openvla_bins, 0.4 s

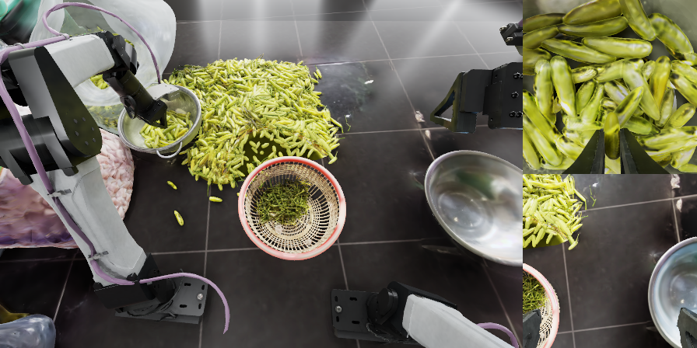R 299 -81 299, 5 -4 100, 100 6 -5, 90. L -299 -150 640, 11 37 92, 83 47 -29, 9. Camera 562, -4 -44 -90

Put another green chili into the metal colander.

128 128 128 128 128 128 255 127 128 129 128 128 128 22
